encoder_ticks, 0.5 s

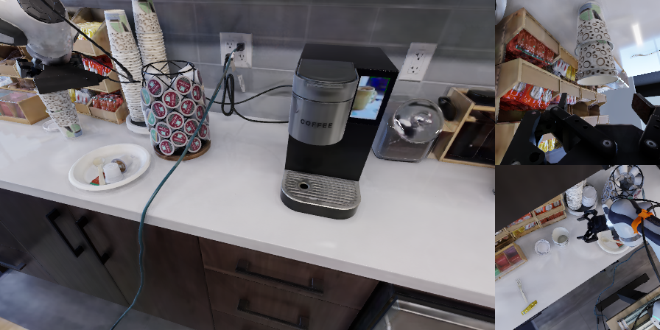R joints 50 9 -43 -128 90 134 -118, 602 205 235, 39 72 -58, -85 52 7, 88. Camera 63 -569 466, 77 23 -60, 30 -95 1
2616,2151,1564,589,3075,3575,702,88

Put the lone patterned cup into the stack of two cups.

done
